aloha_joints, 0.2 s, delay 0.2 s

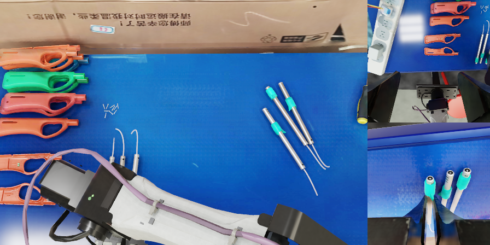R joints 67 129 99 -59 0 -111, 203 89 22, 1 2 -100, 4 100 2, 8. L joints 12 86 111 -88 5 10, 273 356 317, 46 1 -89, 1 -100 0, 87. Camera 52 -9 817, 36 2 -93, 5 -100 0
[0.201, 1.497, 1.929, -1.532, 0.091, 0.174, 1.00, 1.171, 2.247, 1.730, -1.029, 0.001, -1.931, 0.09]

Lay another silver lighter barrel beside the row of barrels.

[0.201, 1.497, 1.929, -1.532, 0.091, 0.174, 1.00, 1.171, 2.269, 1.730, -1.035, 0.000, -1.931, 0.00]
